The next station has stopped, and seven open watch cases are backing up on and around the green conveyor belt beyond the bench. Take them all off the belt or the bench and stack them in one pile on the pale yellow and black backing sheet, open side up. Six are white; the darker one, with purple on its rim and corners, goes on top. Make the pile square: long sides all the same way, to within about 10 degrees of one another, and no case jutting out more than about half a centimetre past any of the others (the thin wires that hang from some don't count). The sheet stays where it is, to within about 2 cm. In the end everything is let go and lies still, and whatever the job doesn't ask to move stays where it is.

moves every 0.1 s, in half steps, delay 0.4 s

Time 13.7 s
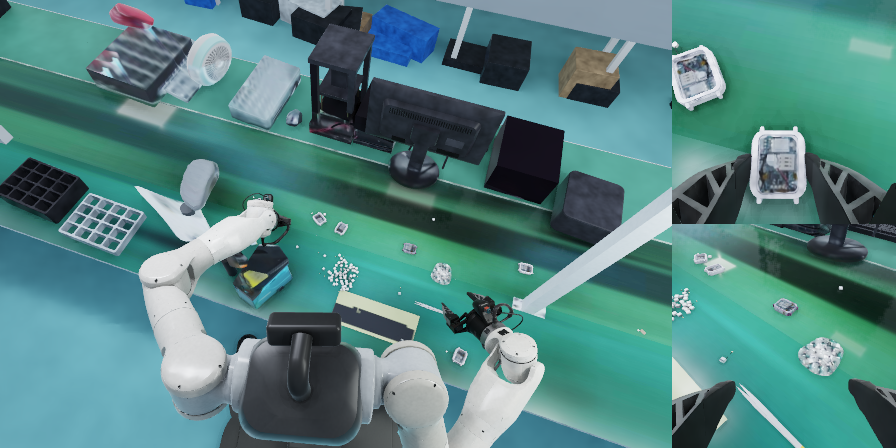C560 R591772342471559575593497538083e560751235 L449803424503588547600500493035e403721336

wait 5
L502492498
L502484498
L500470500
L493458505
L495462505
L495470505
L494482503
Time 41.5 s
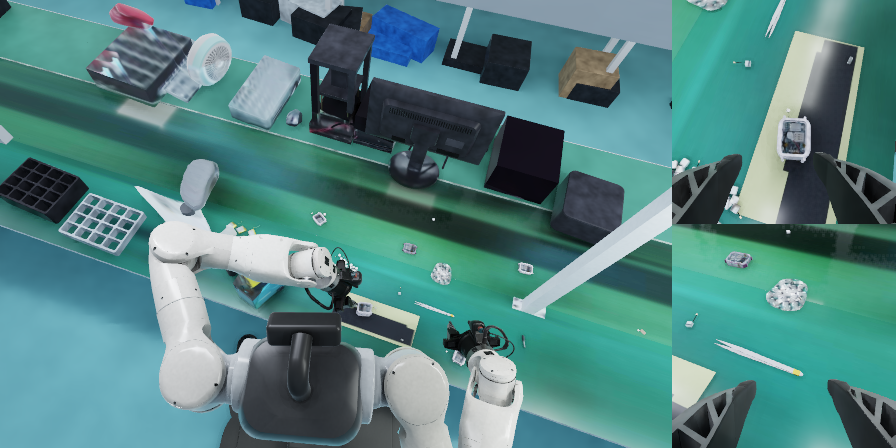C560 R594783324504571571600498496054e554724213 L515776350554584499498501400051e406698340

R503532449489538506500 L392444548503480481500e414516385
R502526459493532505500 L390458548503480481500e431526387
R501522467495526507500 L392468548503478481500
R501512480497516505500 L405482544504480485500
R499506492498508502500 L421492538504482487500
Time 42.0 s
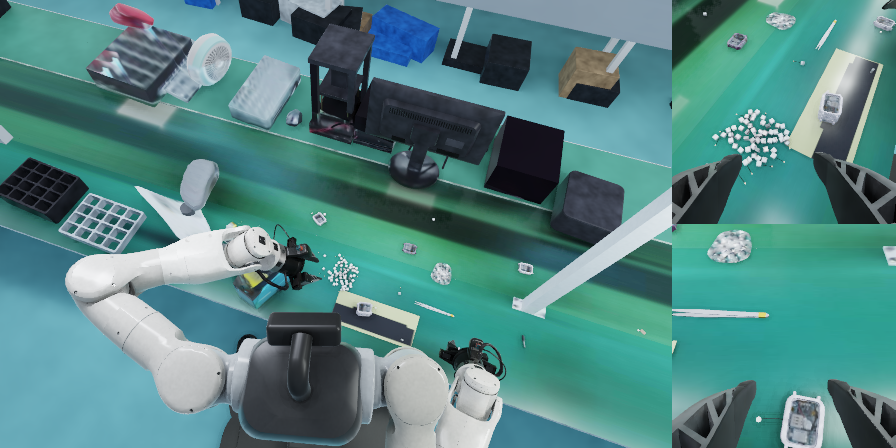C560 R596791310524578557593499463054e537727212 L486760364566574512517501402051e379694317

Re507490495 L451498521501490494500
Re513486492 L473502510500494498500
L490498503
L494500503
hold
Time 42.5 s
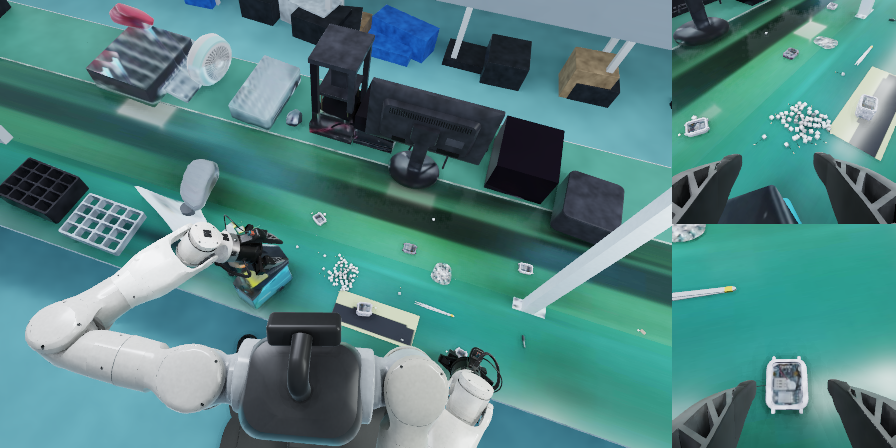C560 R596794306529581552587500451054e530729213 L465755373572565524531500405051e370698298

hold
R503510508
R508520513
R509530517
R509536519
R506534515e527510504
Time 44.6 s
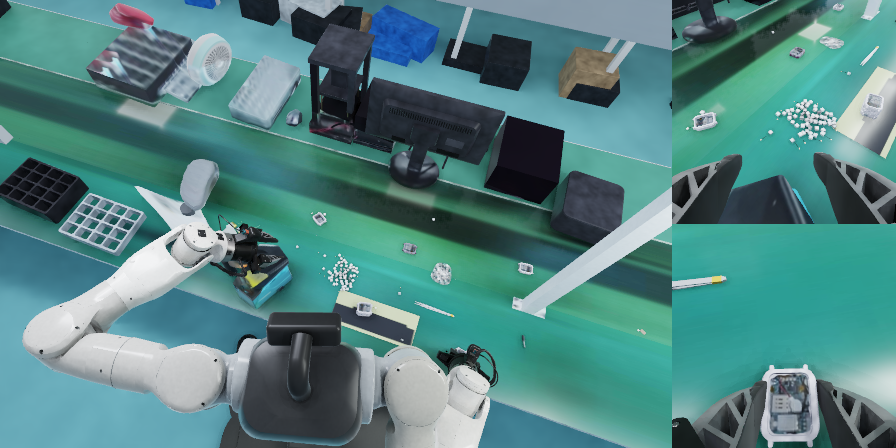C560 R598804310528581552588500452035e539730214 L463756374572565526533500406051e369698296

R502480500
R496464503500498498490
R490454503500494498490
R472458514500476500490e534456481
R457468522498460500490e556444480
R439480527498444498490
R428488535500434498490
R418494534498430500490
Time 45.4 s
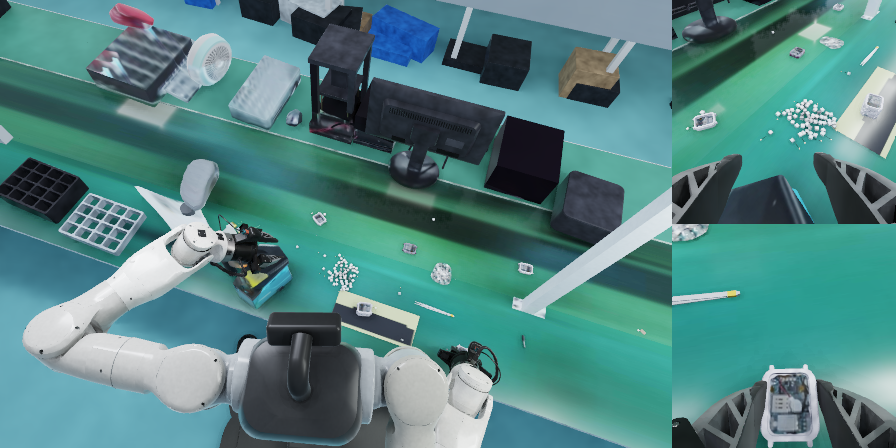C560 R595796311524580554591501459035e543726212 L463756374572565526533500406051e369698296

R418496534498430500490e578490521
R420496534498430498490e573508532
R423490542502432500490
R421490542502430500490
R423492540500430500490
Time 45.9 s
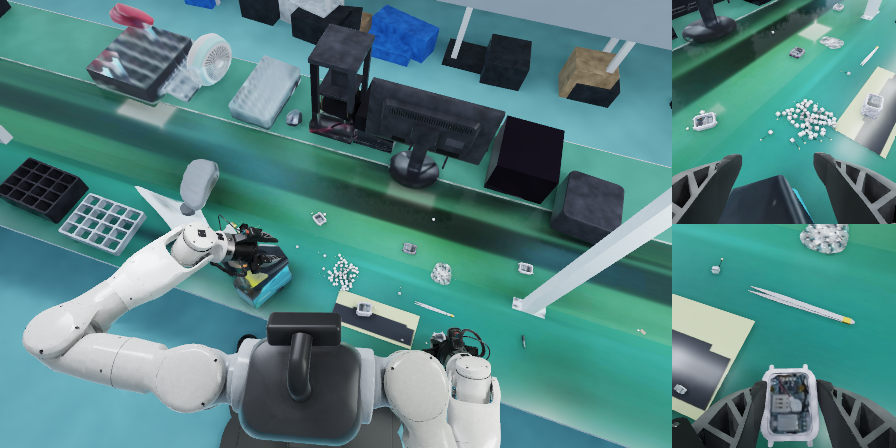C560 R576792320490581557598500518035e564715214 L463756374572565526533500406051e369698296

R421492540500430500490e592524590
R423492540502430500490e588524606
R423492544502430500490
R425494541500430500490
R434496534502440500490
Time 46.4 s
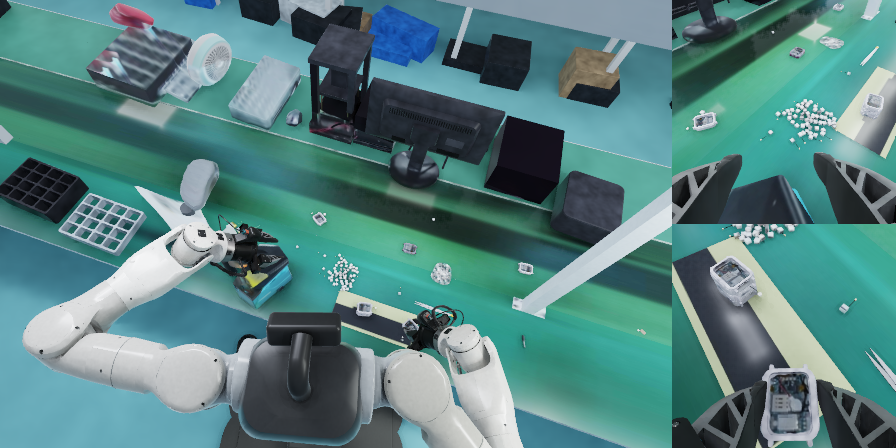C560 R557790328460581542573500569035e586715228 L463756374572565526533500406051e369698296

R449498528502452498490
R470500518500472498490
R490502512500486498490
R495502505
hold
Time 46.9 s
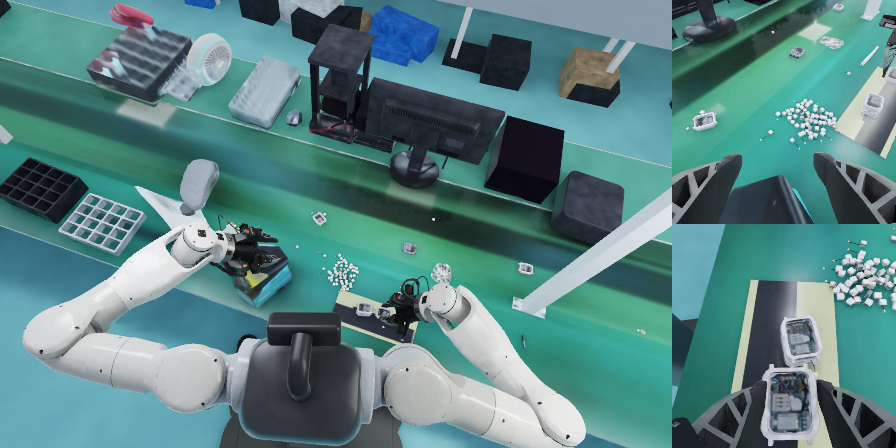C560 R537789338441580510518500598035e606712261 L463756374572565526533500406051e369698296

hold
hold
hold
hold
hold
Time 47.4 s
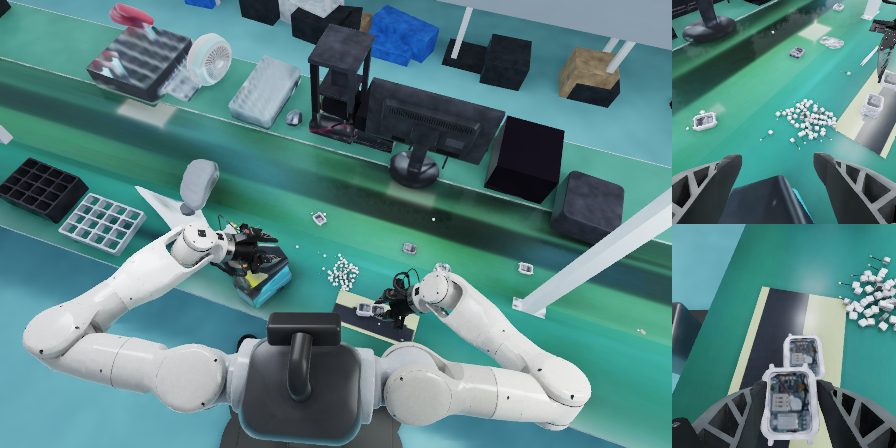C560 R535789339442581507511500599035e609703277 L463756374572565526533500406051e369698296

R489502506
R477504511
R468510513
R462518516
R473524506
R480524501
R490520501
R496514499
R500508498
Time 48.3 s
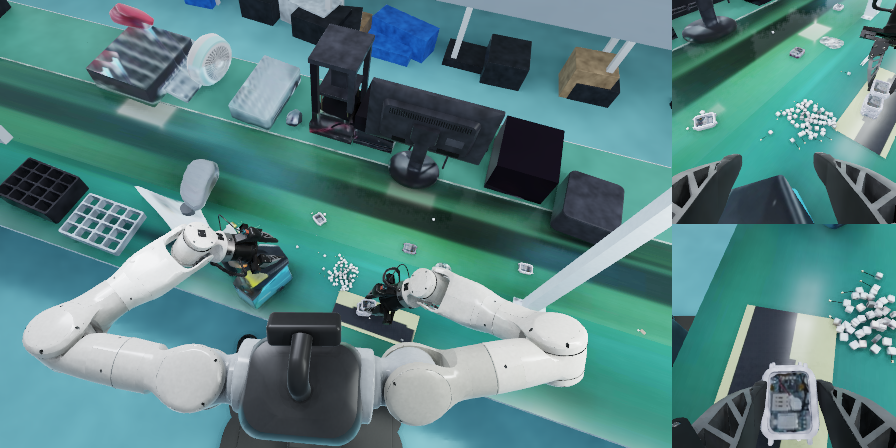C560 R527791344441581507512499599035e608691293 L463756374572565526533500406051e369698296

R498504500
hold
hold
hold
hold
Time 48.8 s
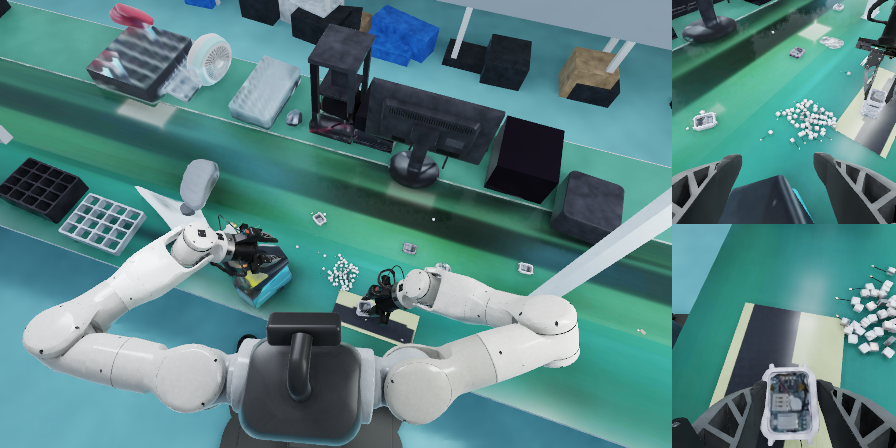C560 R526794344442581507512500599035e606689299 L463756374572565526533500406051e369698296

R500500500500500500518
R500500500500500500518
R500490500500500500524
R500480500500500500511
R504470501500504500505
R508464503500508500500
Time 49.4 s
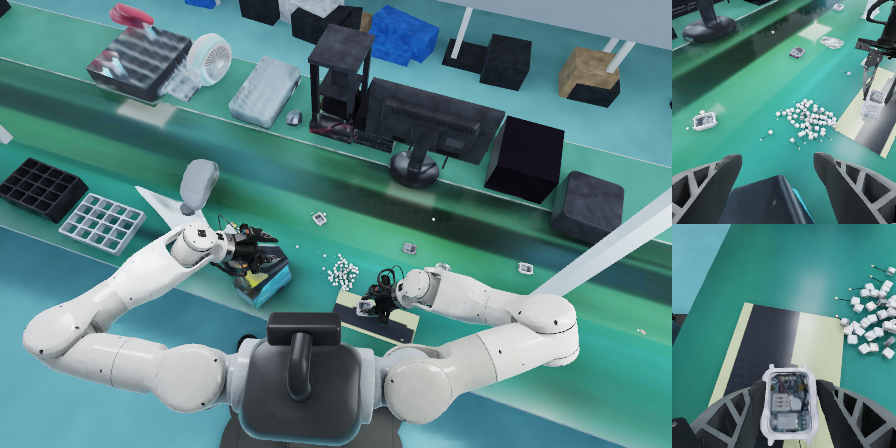C560 R526795344442581507512500599043e606690299 L463756374572565526533500406051e369698296

R528474514502524502500
R546486526503540504500
R563494533501556506500
R575492542503566506500
R586494546505572505500
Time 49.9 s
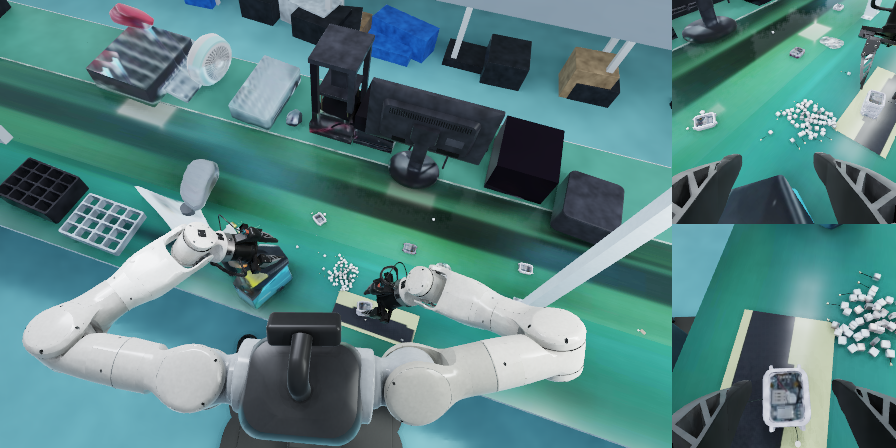C560 R530788345443581512520499598060e607696286 L463756374572565526533500406051e369698296

R591498541503572504500
R592502537503570504500
R594502537505568503500
R598502536505570503500
R603504538504570501500
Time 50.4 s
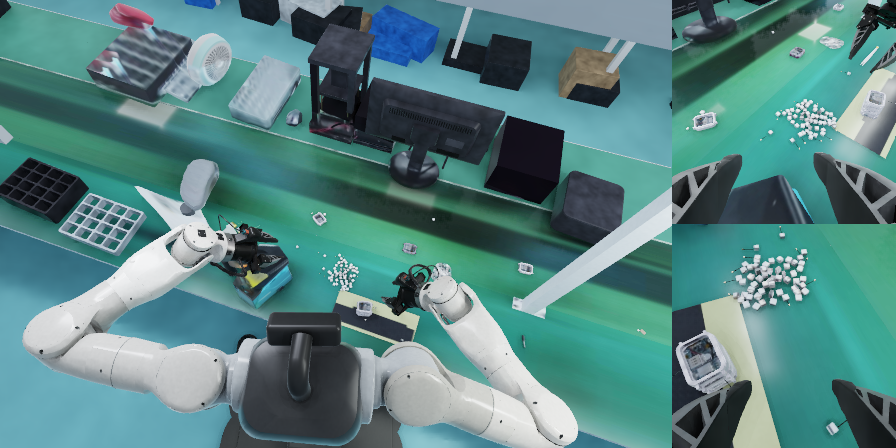C560 R548788354455579540566500575060e603720258 L463756374572565526533500406051e369698296

R603504538504570501500e449568499
R602504536505570503500e450568517
R608508531504568501500
R610508532504568501500
R612506534504568501500
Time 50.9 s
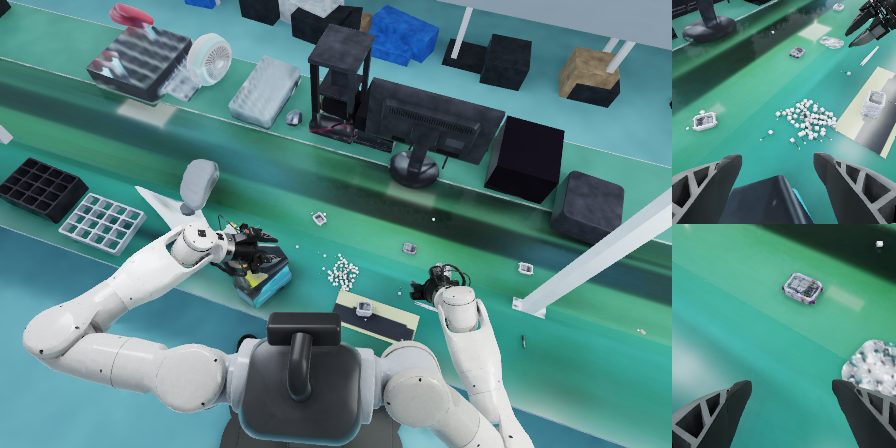C560 R578790365493577563599499513060e587740249 L463756374572565526533500406051e369698296

R614504534506568501500
R618506531506568501500
R620506531504570501500e477528608
R626504530504570499500e505504615
R628504530504568497500
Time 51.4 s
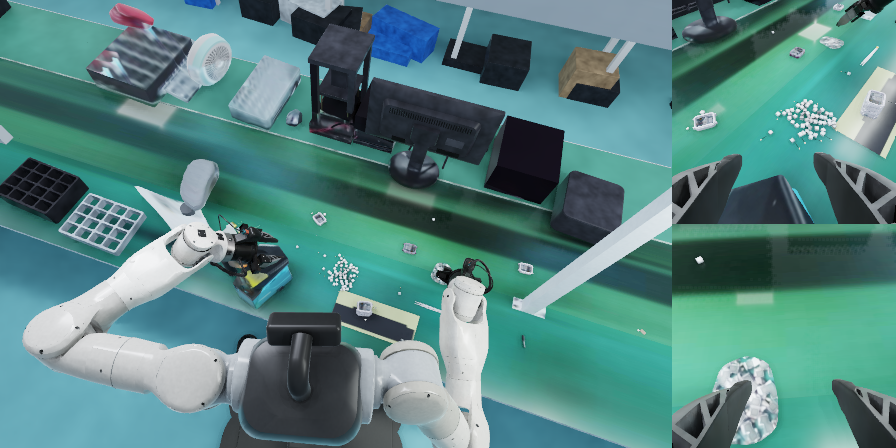C560 R606792371530575558590498456060e575756259 L463756374572565526533500406051e369698296

R627506528504568499500
R625504528502568500500
R611502524502558500500
R590500523502546500500
R555502514500528500500
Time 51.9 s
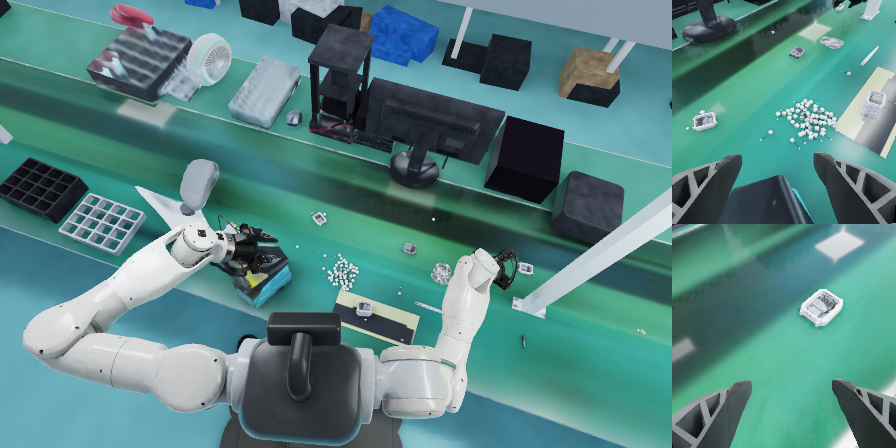C560 R643794377563573527539499408060e570759289 L463756374572565526533500406051e369698296

R524500513500514500500
R507500507
R503498506
R501496504
R500496502
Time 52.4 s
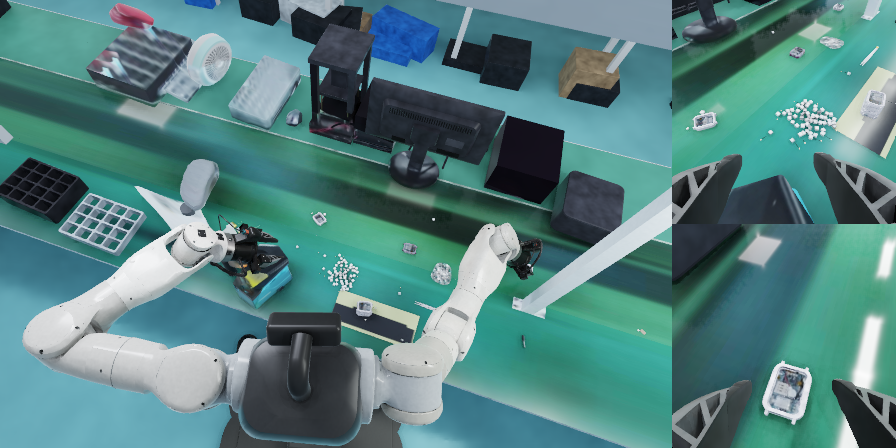C560 R663795380569572502504500400060e575748312 L463756374572565526533500406051e369698296

R500496502
hold
hold
hold
R504508501498504500500
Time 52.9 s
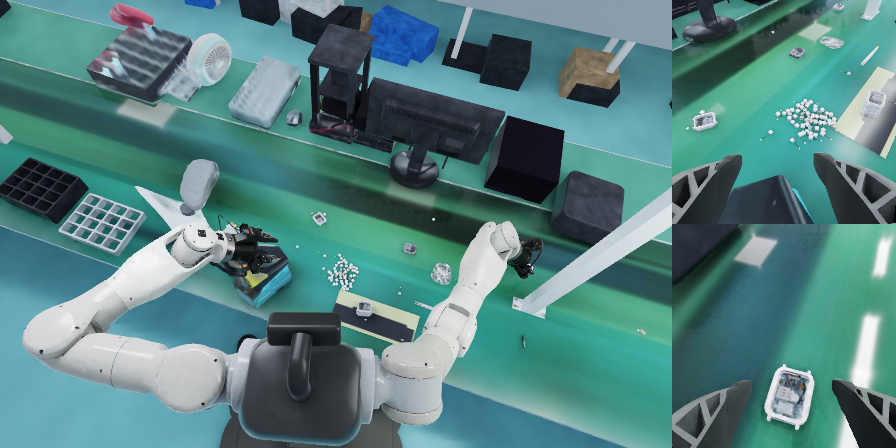C560 R663795380570572502503500400060e576746315 L463756374572565526533500406051e369698296

R508520499498510500500
R508528501500514500500
R508534501500514500500
R504530501500510502500
R502526502
R502514502
R500508500
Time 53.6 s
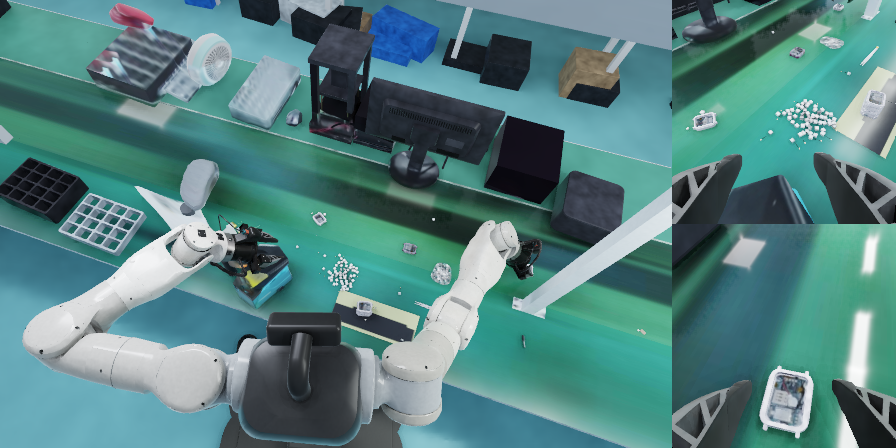C560 R665800380570571496494500400060e576742318 L463756374572565526533500406051e369698296

R500500502500500498460
R500498502500500500460
R500498502500500500460
R500500502500500500464
R500500502500500500464
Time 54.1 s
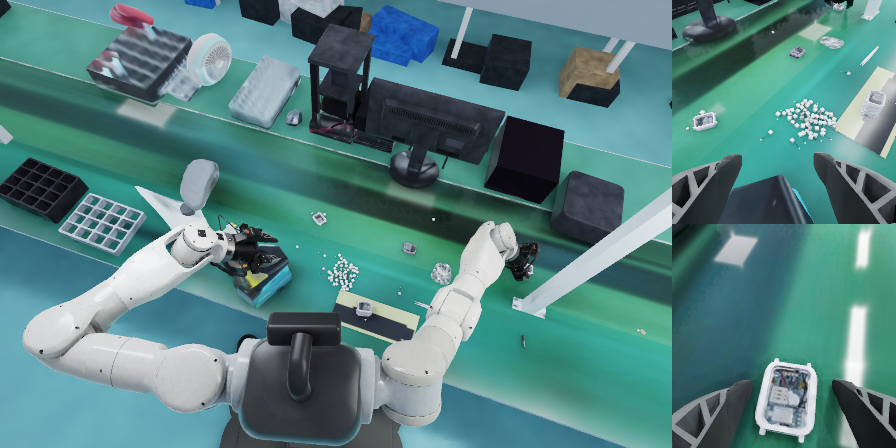C560 R666804380569572494492499400047e577738322 L463756374572565526533500406051e369698296

R500498502502500500464
hold
hold
hold
hold
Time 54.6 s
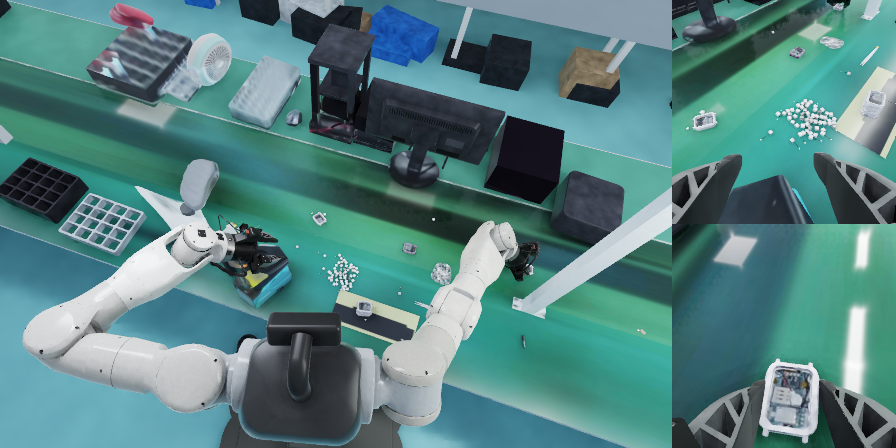C560 R666804380569572494492500400037e577738322 L463756374572565526533500406051e369698296

R498492500
R498482500
R492468503500496500490
R484458502500492500490
R454462501502476498490
R423470497502460498490
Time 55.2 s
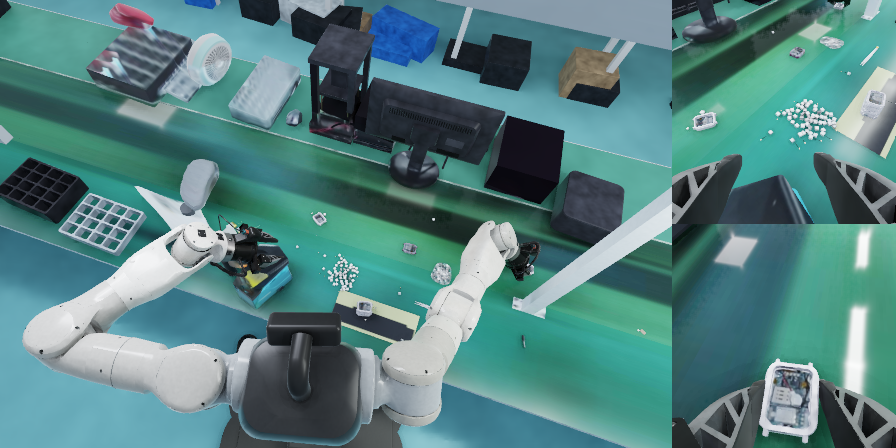C560 R666802380569572494492500400037e576741319 L463756374572565526533500406051e369698296

R390486492500444498490
R373490490502436498490
R365494487502430498490
R366494485500430498490
R366494483500430498490
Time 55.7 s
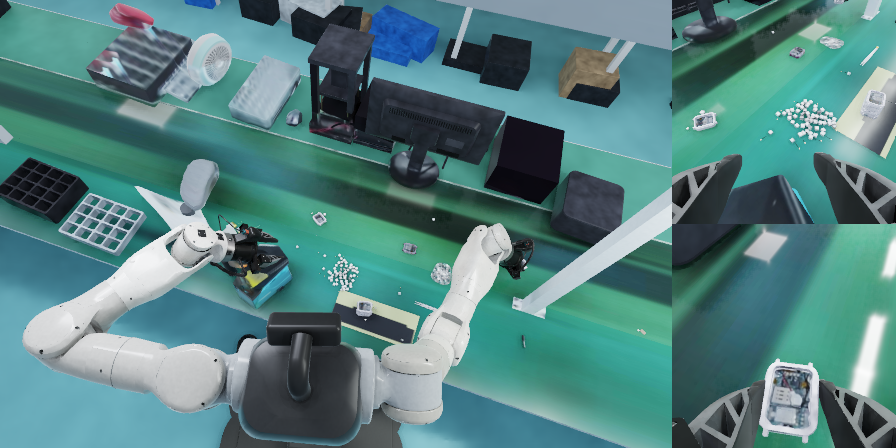C560 R650794380568572514520499402037e571754303 L463756374572565526533500406051e369698296

R366494483500428498490
R374492480498428498490e578440382
R378494479498430498490e596414399
R385496474497428496490
R386500470496428499490
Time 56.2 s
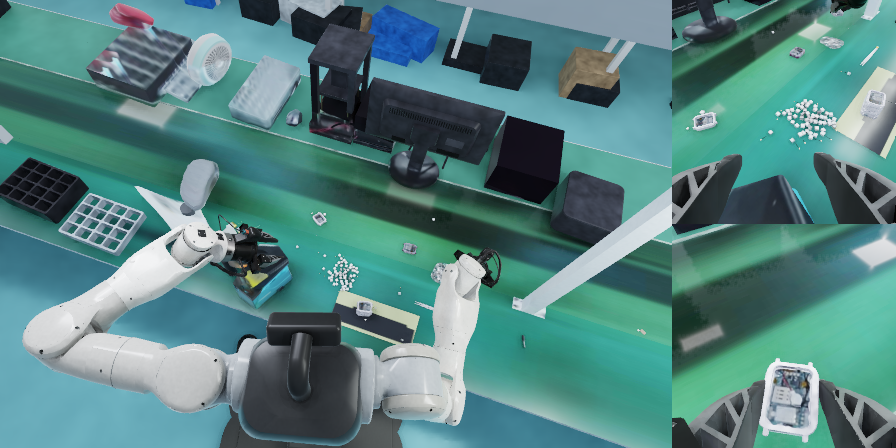C560 R615792378546572553575501434037e572759272 L463756374572565526533500406051e369698296

R398496468498430498490
R403494470500430498490e570392482
R410496465497430496490e562396497
R414496462497430496490
R422496463500430498490
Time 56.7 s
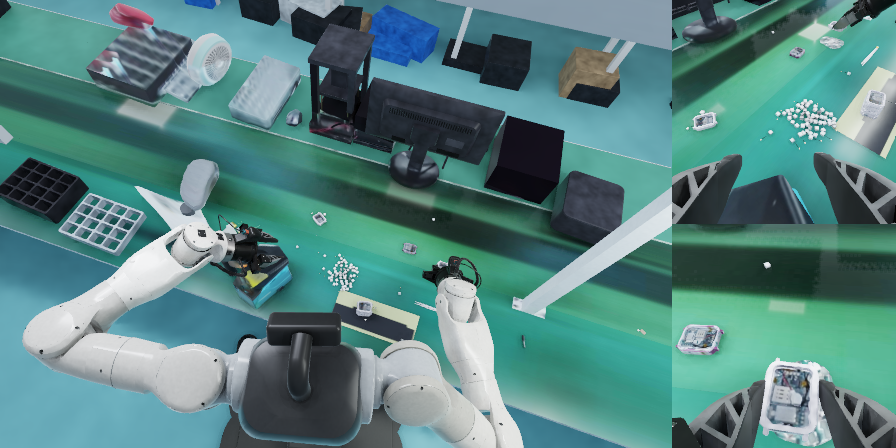C560 R584789373504571570600501494037e590739253 L463756374572565526533500406051e369698296

R428496462500430498490
R436498461498432498490
R438496461498432498490
R444498460500430498490
R446498459500430498490
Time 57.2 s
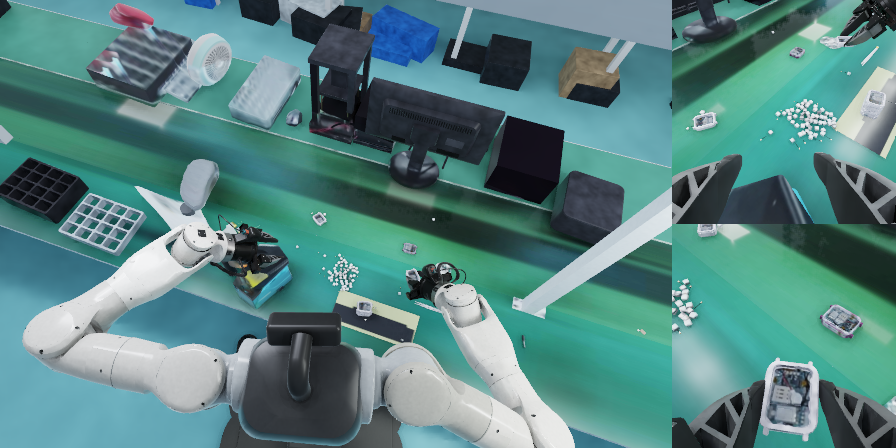C560 R563787365465571561586500551037e602719254 L463756374572565526533500406051e369698296

R449502457500432498490
R451502455500432500490
R462504461498442498490
R471504468498452498490
R483504478500470498490
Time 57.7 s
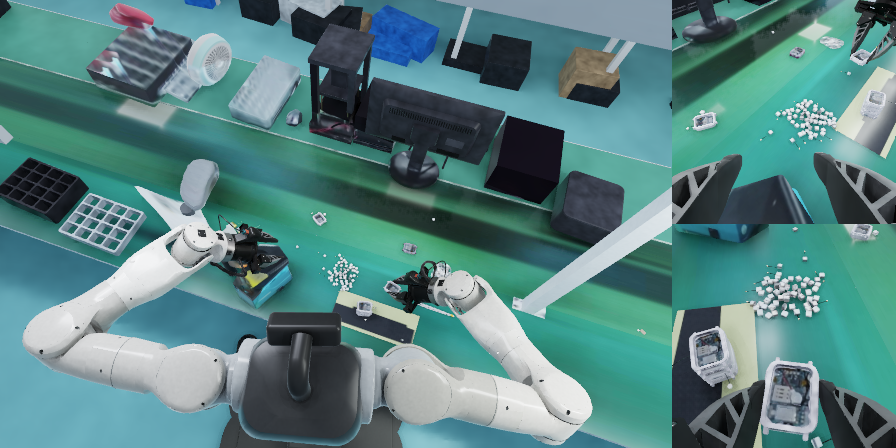C560 R545786353434572523533499595037e609706271 L463756374572565526533500406051e369698296

R494504489500486498490
R497502494498494500490
hold
R502502498
hold
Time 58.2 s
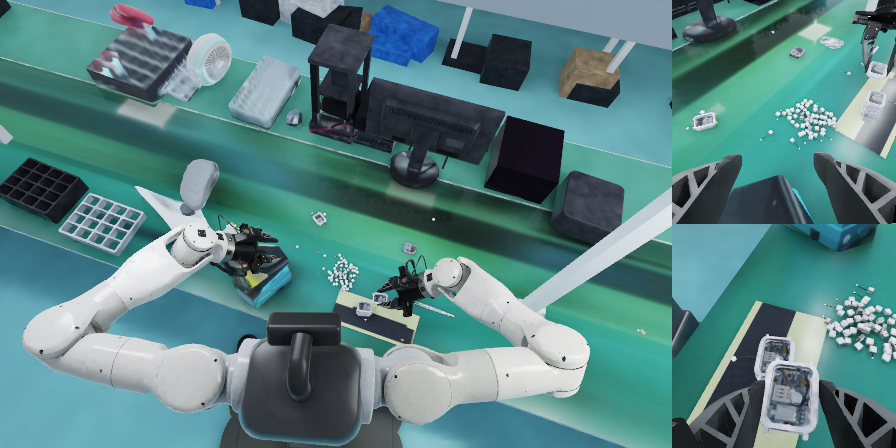C560 R537786346430572499497499600037e609696287 L463756374572565526533500406051e369698296

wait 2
R489504496
R475506494
R460512488
R454516487
R461518485
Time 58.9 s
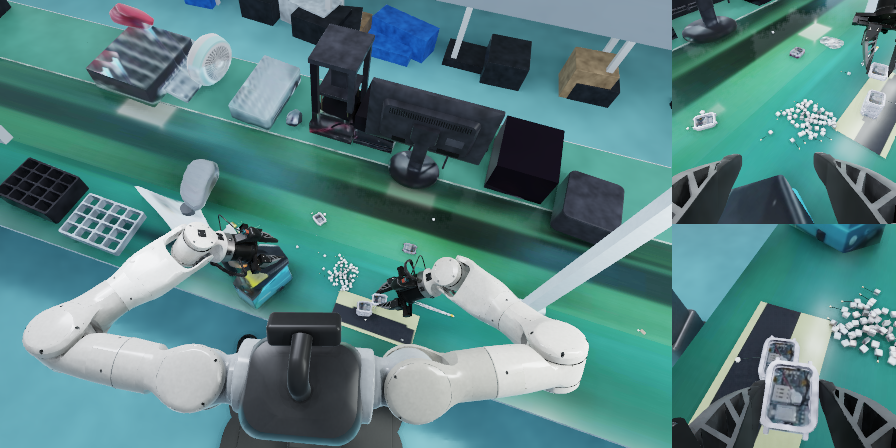C560 R537786346430572498497500600037e609695290 L463756374572565526533500406051e369698296

R472520488
R485516494
R493512497
R498506500
R500504502
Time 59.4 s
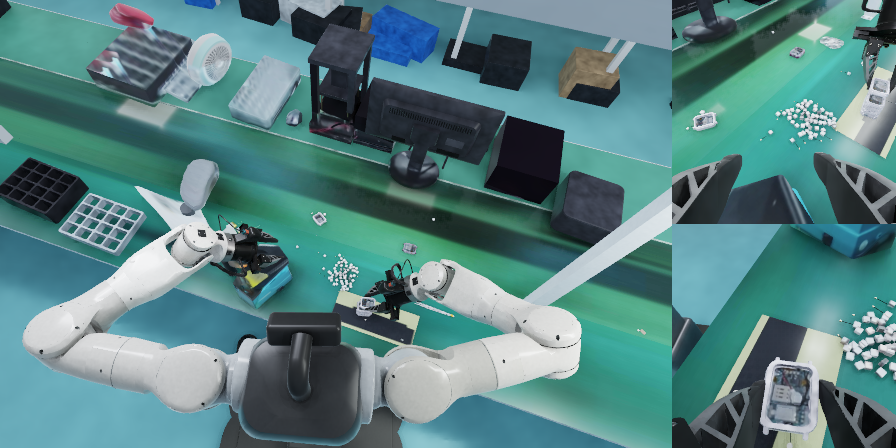C560 R528790344431572498497500600037e607693295 L463756374572565526533500406051e369698296

hold
hold
hold
hold
hold
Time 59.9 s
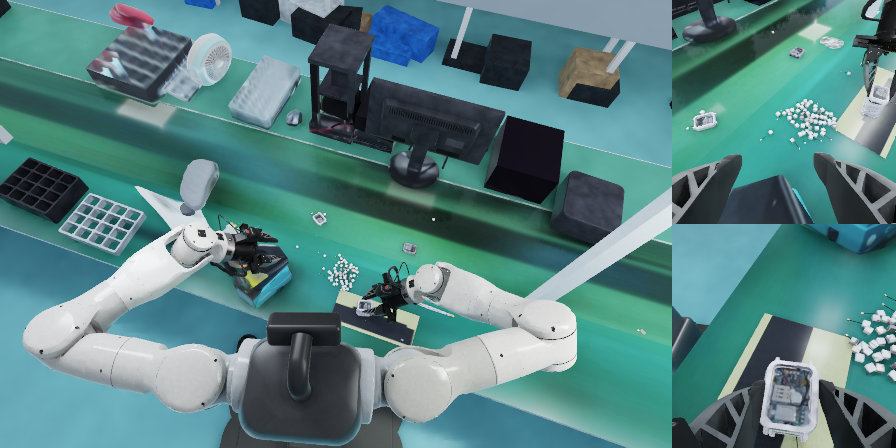C560 R527792343430572497496500600037e607693298 L463756374572565526533500406051e369698296

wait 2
R500500500500498500518
R500500500500498500518
R500484500500500500515
R500470500
R497442507
R494422513502504498500
R480418545503514495492
R468422569503522495492
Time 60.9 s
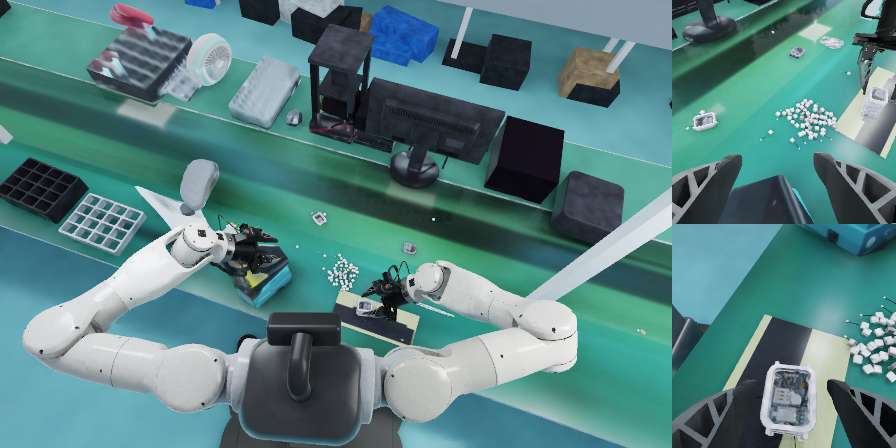C560 R527789344430572497496500600053e607693297 L463756374572565526533500406051e369698296

R459458595503528492495
R453490610500534488500
R453524610496536486500
R452538612496536488500
R453548610496538486500
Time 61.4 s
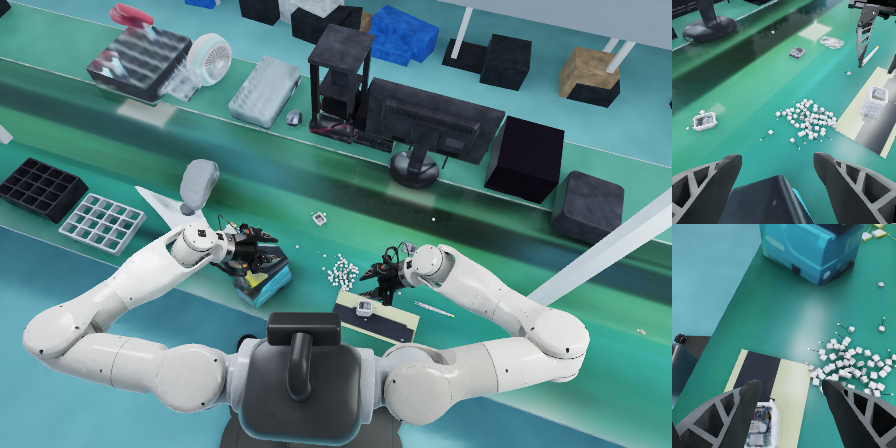C560 R521772357434574509512500599046e605690298 L463756374572565526533500406051e369698296

R452548614496538486500
R450548612494536489500
R452550614493538491500
R452546614493538491500e386522579
R454542616493538491500e375522571
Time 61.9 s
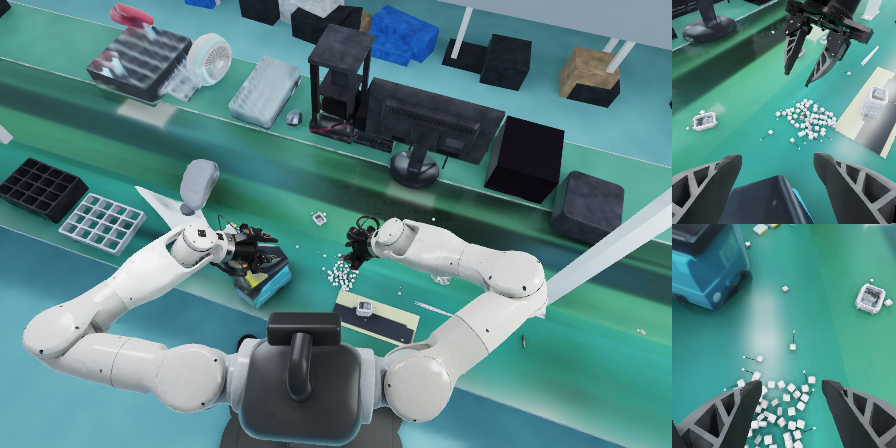C560 R509780388449582527547499588046e588685325 L463756374572565526533500406051e369698296

R464534602495532491500
R474532585495528493500
R483522553497518496500
R492514527500508498500e449496511
R501508510e469484507
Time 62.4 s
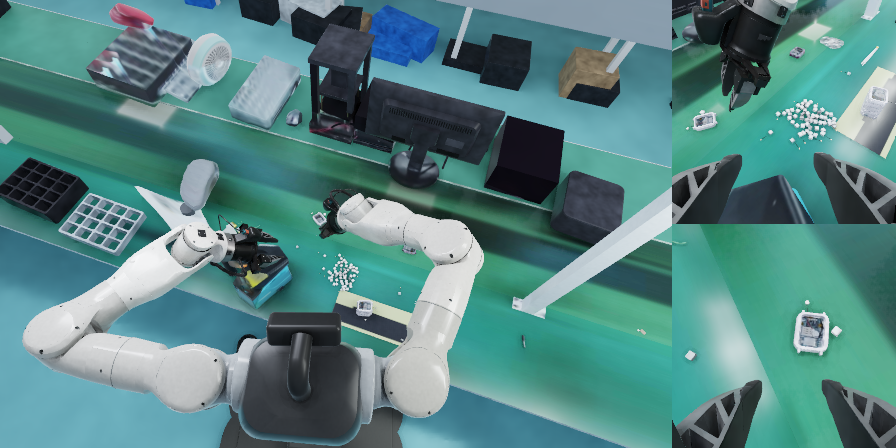C560 R497790414465587535571501570046e565690343 L463756374572565526533500406051e369698296

R509500507
R508498503
R504498501
hold
hold
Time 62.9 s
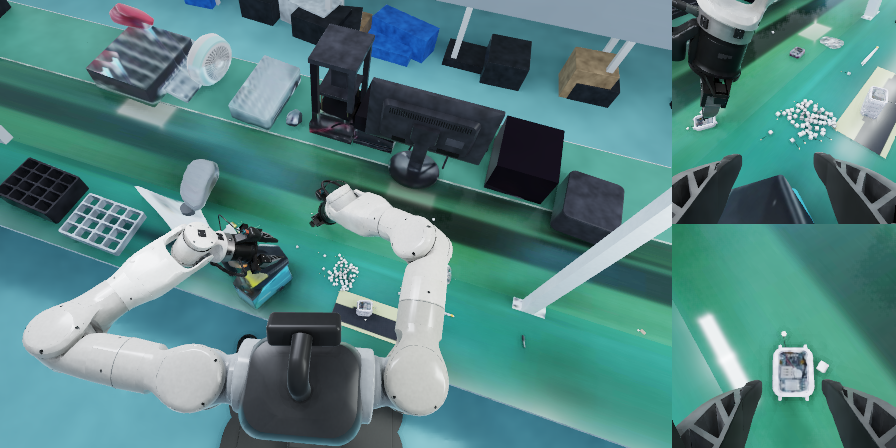C560 R493794423471588537578500562046e551694348 L463756374572565526533500406051e369698296

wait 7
R496512503
R493522505
R490534503
R489538506e458514506
R492536503e456508504
R501528504
R503516506
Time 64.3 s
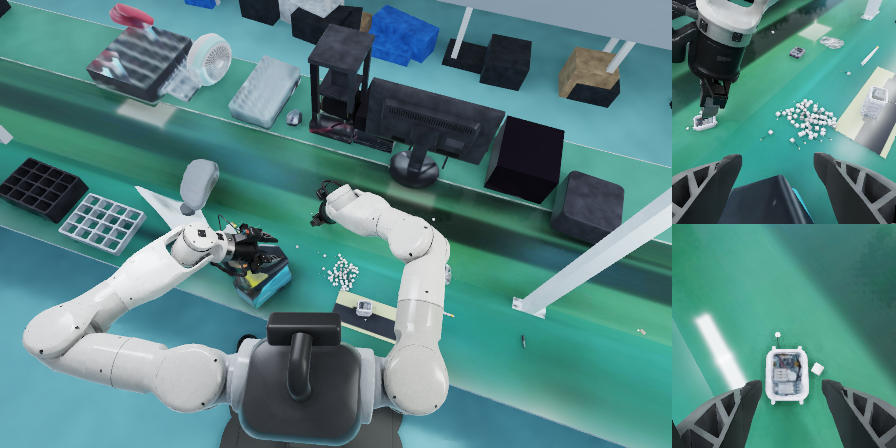C560 R493797424471588537579500562046e549696348 L463756374572565526533500406051e369698296

R496512501
R496504501500500500460e478492501
R496502499500500500460e476486501
R500498502502498498467
R500500500500498498467
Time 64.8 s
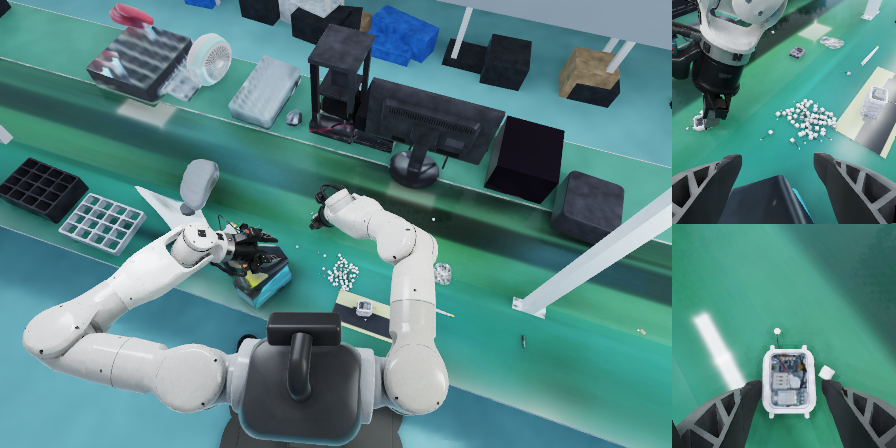C560 R492803425471588537579500562046e543698349 L463756374572565526533500406051e369698296

R496500499500500500467
R496500501
R496500501
R496498501
R496498501
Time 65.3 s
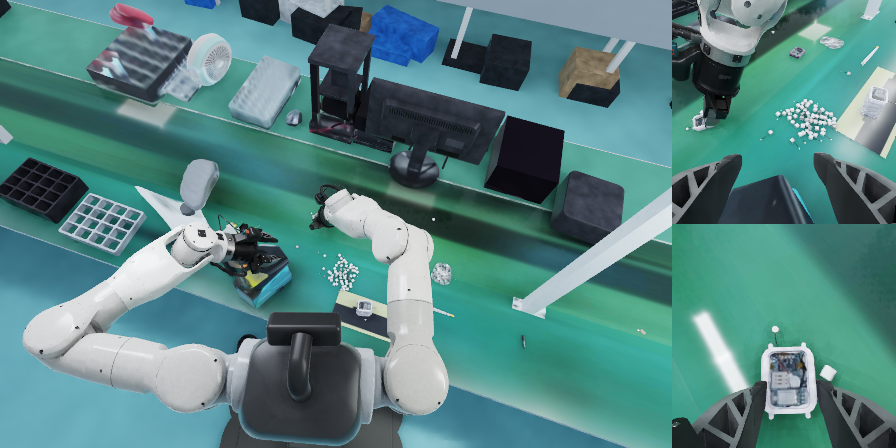C560 R492804425471588537579500562035e540697349 L463756374572565526533500406051e369698296

R496500501
R496500501
R496500501
R496500501
R496500501
hold
R498490500
R498480500
R503462495500498500490
R508452489500496500490
R525452462500488500490e525426490
R539458436500482500490e538416482
R566472410499476496490
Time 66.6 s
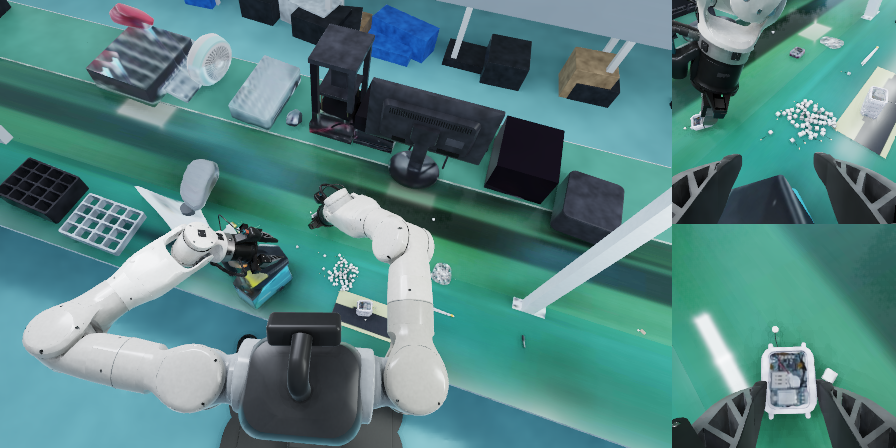C560 R492800424471588537578500562035e542692348 L463756374572565526533500406051e369698296

R571478391500470498490
R573482380498468498490
R573480380498468498490
R572480382498468500490e581452446
R573480380498470500490e582460441
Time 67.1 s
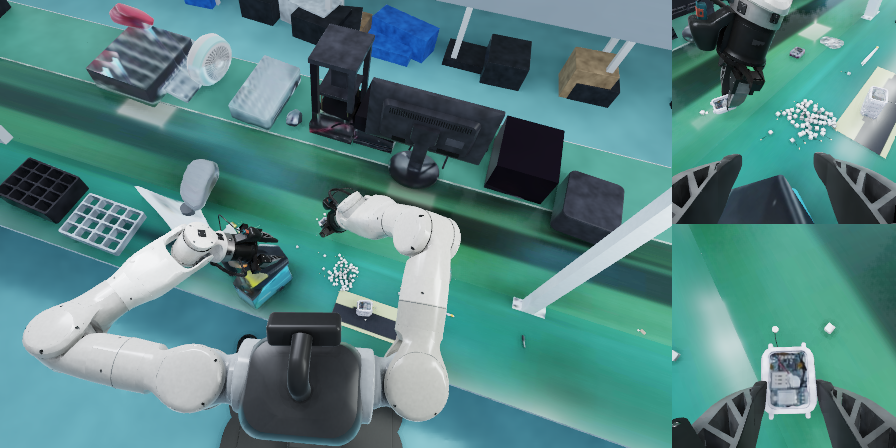C560 R502791407465588532566499576035e553676343 L463756374572565526533500406051e369698296

R571480380498470500490
R569480381498470500490
R572484384498472500490
R572486384498470500490
R562490400498476500490e551482434
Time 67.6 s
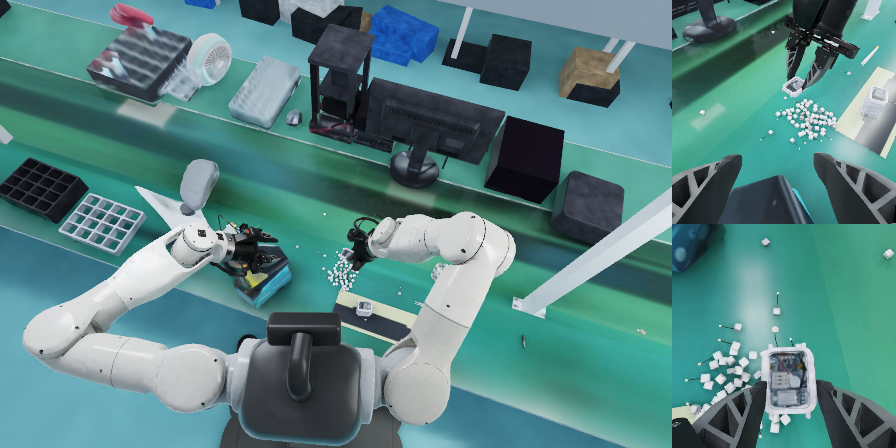C560 R520786377457588519540499592035e571663330 L463756374572565526533500406051e369698296

R551494418500482500490e544490441
R529496449500488500490
R514498474
R505500491
R501500496
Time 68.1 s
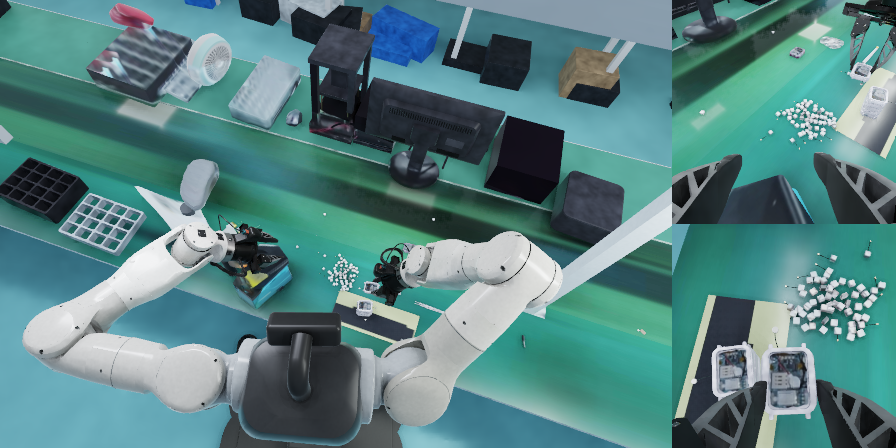C560 R536784351454588508515499599035e582656316 L463756374572565526533500406051e369698296

hold
hold
R489502492
R478504487
R467510483
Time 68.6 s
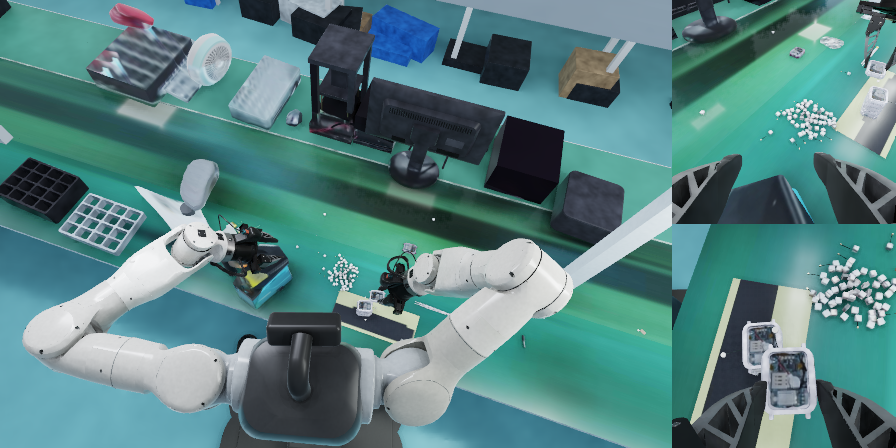C560 R538783348454588507513500599035e584656313 L463756374572565526533500406051e369698296

R461516479
R467520481
R477522483
R491520491
R495516493
R500510498
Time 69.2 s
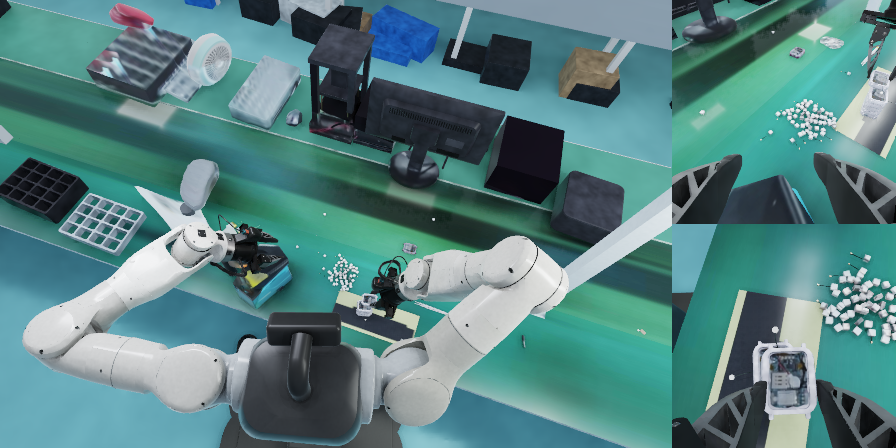C560 R531786345453588507514499599035e583657316 L463756374572565526533500406051e369698296

R502506500
hold
hold
hold
hold
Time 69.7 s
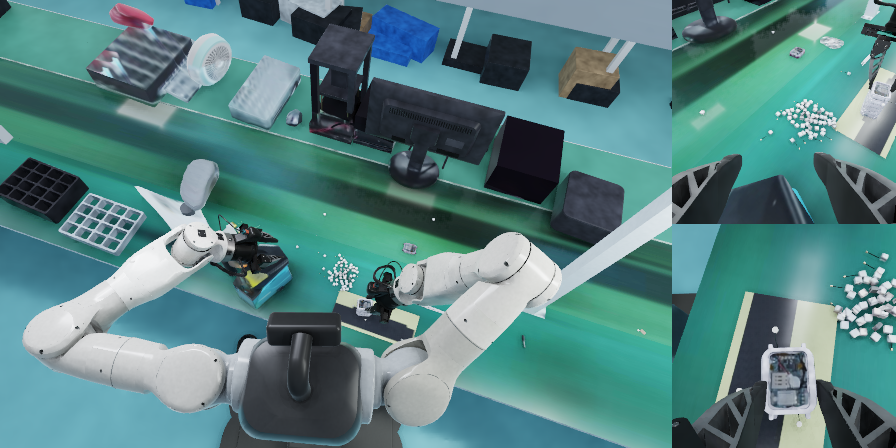C560 R530789343453588507514500599035e583660319 L463756374572565526533500406051e369698296

R500500500500498500518
R500500500500498500518
R500490500500498500517
R498480498
R503470506
R509464509
R534480539500504500500
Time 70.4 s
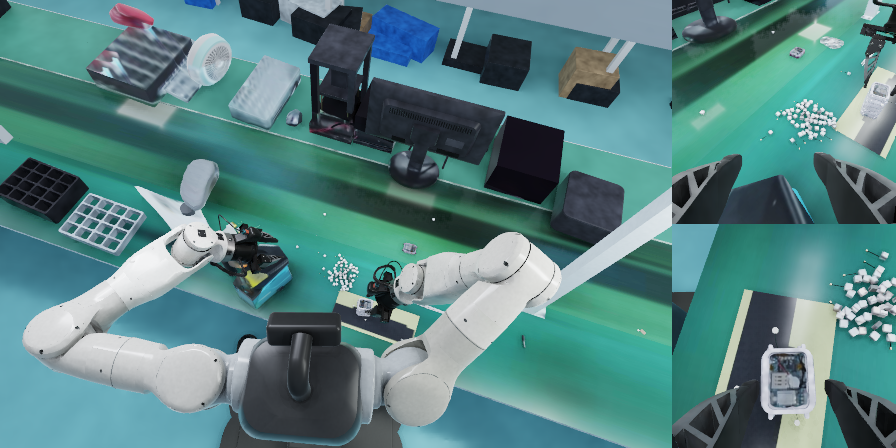C560 R530789344453588506513500599051e583660318 L463756374572565526533500406051e369698296

R552496565500508500500
R576512594502510498500
R588522606500510500500e529552516
R594526618500512500500e531566522
R596528619502512500500
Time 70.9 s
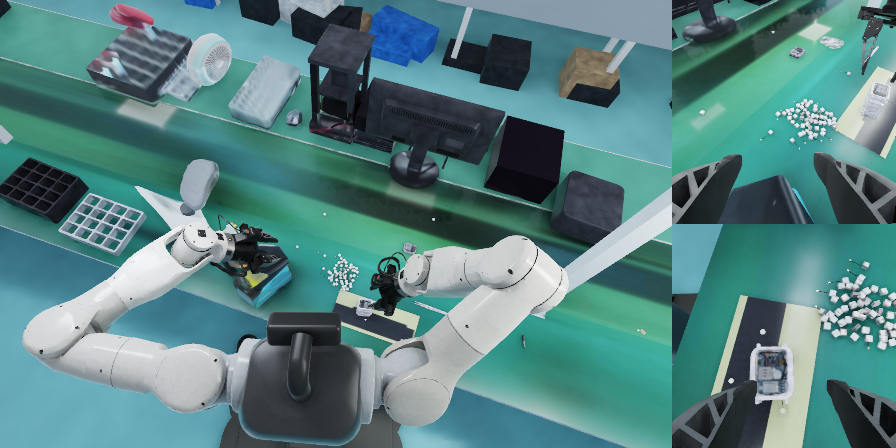C560 R535783351453588507514500599053e584658316 L463756374572565526533500406051e369698296

R594528618502510500500
R596530615500512500500
R581528599502510498500
R569526583502506498500
R539518549e495554521
